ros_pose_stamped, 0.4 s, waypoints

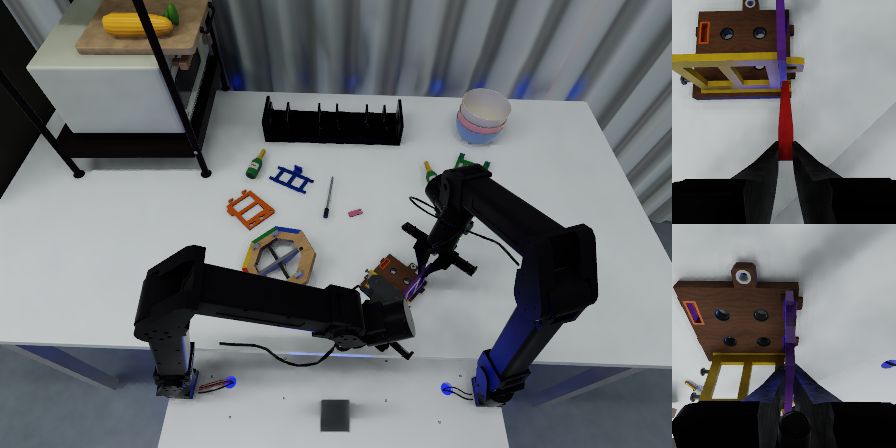R 221 -184 88, -32 25 -91, -65 -76 1, 6. L 110 -91 73, 38 -33 -86, -66 -75 0, 11. Camera -171 4 853, 56 1 -83, 2 -100 1
right_pose: {position: {x: 0.2213, y: -0.1842, z: 0.0876}, orientation: {x: -0.918, y: 0.338, z: 0.197, w: 0.065}}
right_gripper: {position: 0.0058}
left_pose: {position: {x: 0.1099, y: -0.0907, z: 0.0734}, orientation: {x: 0.903, y: -0.342, z: 0.245, w: 0.092}}
left_gripper: {position: 0.0108}

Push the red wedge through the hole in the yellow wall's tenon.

right_pose: {position: {x: 0.2213, y: -0.1841, z: 0.0877}, orientation: {x: -0.918, y: 0.339, z: 0.197, w: 0.065}}
right_gripper: {position: 0.0000}
left_pose: {position: {x: 0.1079, y: -0.0932, z: 0.0749}, orientation: {x: 0.902, y: -0.341, z: 0.246, w: 0.096}}
left_gripper: {position: 0.0000}
